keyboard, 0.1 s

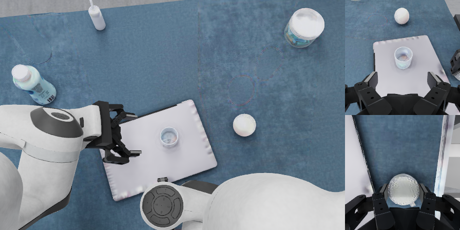R -15 874 1, 0 100 0, 15 0 -99, 52. L -94 782 174, 69 71 10, 15 0 -99, 85. Camera 900, 0 96 28, 100 0 0

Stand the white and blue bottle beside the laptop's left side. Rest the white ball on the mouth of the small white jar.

R> f1 x40 L> a1 r3 s1 j1
